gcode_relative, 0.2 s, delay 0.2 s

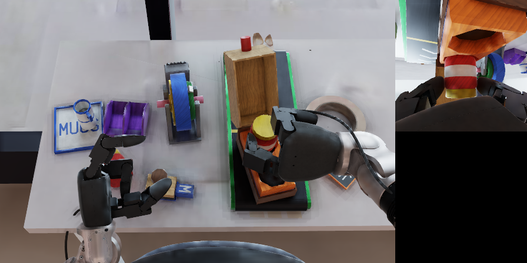R 336 -86 104, 75 45 -48, -51 86 2, 43, tips -13 51 128, -14 103 126, -47 34 57. L 255 80 153, 28 -88 37, 62 46 63, 60, tips 31 41 121, 33 111 127, 51 33 44. Camera -14 10 694, 51 1 -86, 3 -100 0

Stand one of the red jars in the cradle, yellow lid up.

T1 G91 G1 X-0.9 Y0.8 Z-1.1 A0.2 B0.0 C0.0 S0.0
T2 G91 G1 X0.0 Y0.0 Z0.0 A0.0 B0.0 C0.0 S66.3
